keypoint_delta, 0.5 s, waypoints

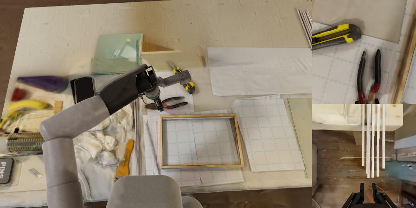R 778 984 16, 3 93 36, 100 -5 4, 14. L 2 1017 494, 18 98 12, 34 5 -94, 33. Camera 1038, -1 90 44, 100 1 0

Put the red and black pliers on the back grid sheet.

R494508504504502495495502495 L499498502506502488495499515
